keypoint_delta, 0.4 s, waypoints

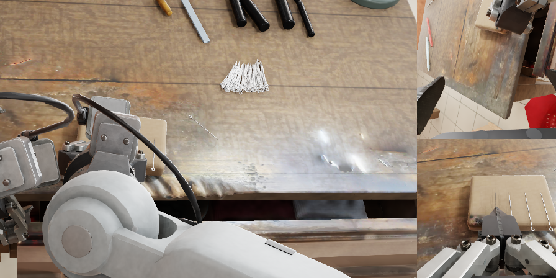R 13 788 672, 2 62 79, 100 0 -2, 1. L -81 736 595, 17 67 72, 37 64 -67, 100. Camera 831, 13 74 66, 99 -17 0

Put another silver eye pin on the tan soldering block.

R499510509505500500496500501 L500500500501504497498497503
